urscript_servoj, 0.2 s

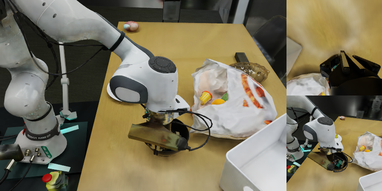R joints 1 -8 -27 -139 -5 133 -88, 425 -214 86, 0 0 -100, -90 43 0, 5. Camera 322 -704 752, 9 76 -65, 99 -11 1
servoj([0.0118, -0.1381, -0.4703, -2.4189, -0.0815, 2.3226, -1.5410])
rq_move(241)

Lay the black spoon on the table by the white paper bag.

servoj([0.0102, -0.1564, -0.4696, -2.4013, -0.0908, 2.2882, -1.5362])
rq_move(255)
